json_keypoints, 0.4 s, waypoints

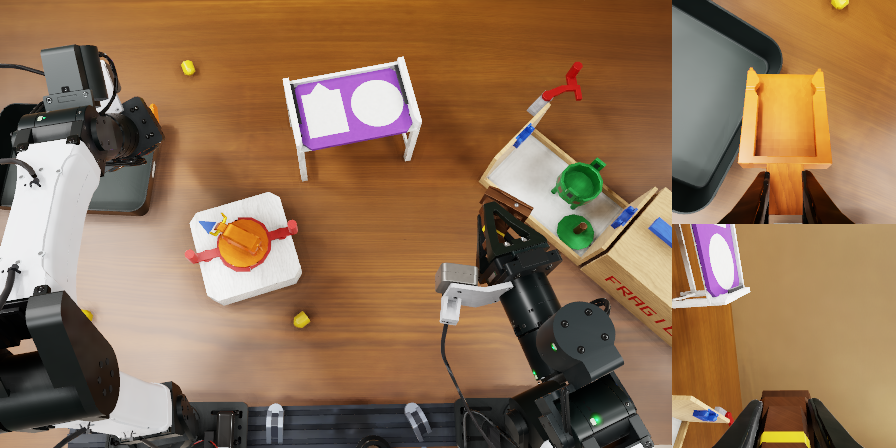R 243 -167 249, 95 28 -13, 15 -6 99, 25. L 404 301 155, 46 -1 -89, 39 -89 21, 17. Camera 29 22 903, 30 0 -95, -1 -100 0
{"right": {"points": [128.8, -200.0, 264.1, 239.7, -165.4, 226.6, 246.4, -168.0, 270.6]}, "left": {"points": [348.8, 301.7, 261.5, 411.6, 284.2, 159.1, 396.9, 317.7, 151.2]}}

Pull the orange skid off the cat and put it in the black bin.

{"right": {"points": [128.8, -200.1, 264.4, 240.9, -166.1, 235.3, 245.0, -167.6, 262.0]}, "left": {"points": [383.2, 312.0, 241.8, 424.1, 336.8, 131.3, 407.9, 348.5, 129.8]}}
